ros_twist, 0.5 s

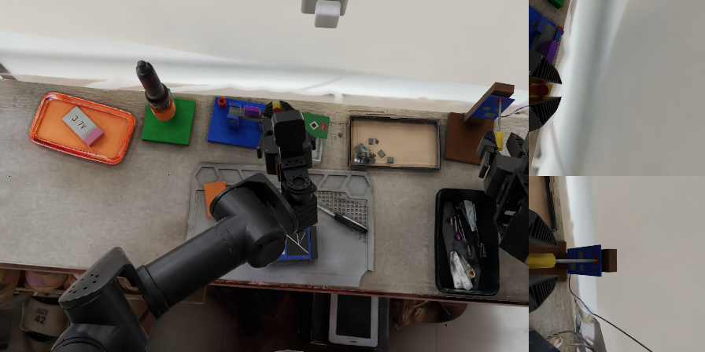R 491 -348 188, 76 -11 -64, -15 -99 0, 30. L 560 38 117, 85 16 -50, 19 -98 0, 14. Camera 155 48 1155, 26 1 -97, 4 -100 0

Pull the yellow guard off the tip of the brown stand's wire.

right_twist: {linear: {x: 0.000, y: 0.000, z: 0.000}, angular: {x: 0.00, y: 0.00, z: 0.00}}
right_gripper: {position: 0.000}
left_twist: {linear: {x: -0.005, y: 0.022, z: 0.101}, angular: {x: 0.01, y: 0.00, z: -0.23}}
left_gripper: {position: 0.000}
